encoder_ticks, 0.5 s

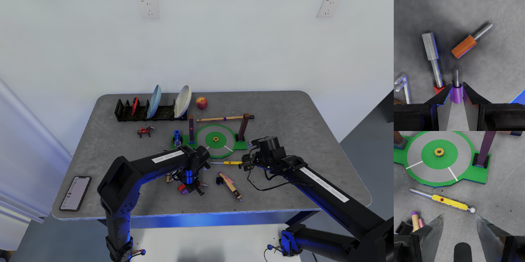R joints 21 67 48 -31 4 5, 307 -197 137, 60 16 -78, 25 -97 0, 42. L joints -45 108 75 -58 -1 10, 237 64 33, -1 1 -100, -82 -58 0, 13. Camera -106 49 832, 63 -3 -78, -4 -100 1
2290,2811,2593,1695,2096,2105,42,1540,3272,2897,1394,2035,2160,13

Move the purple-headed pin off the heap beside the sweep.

2290,2811,2593,1695,2096,2105,42,1539,3279,2863,1444,2033,2159,13
